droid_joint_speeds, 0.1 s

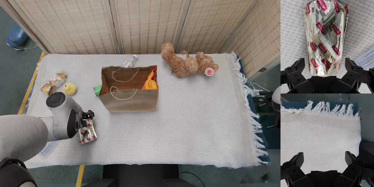R joints -30 -10 -8 -135 -2 125 8, 375 -549 265, 0 0 -100, -100 1 0, 85. L joints -10 11 16 -152 -2 162 124, 413 311 46, -1 4 -100, -33 94 4, 85. Camera 215 -15 892, 39 0 -92, -1 -100 0

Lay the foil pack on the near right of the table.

[0.00, 0.01, 0.01, 0.00, -0.03, 0.04, 0.02, 0.01, 0.06, 0.08, -0.06, 0.02, -0.02, 0.06, 0.02, 0.00]
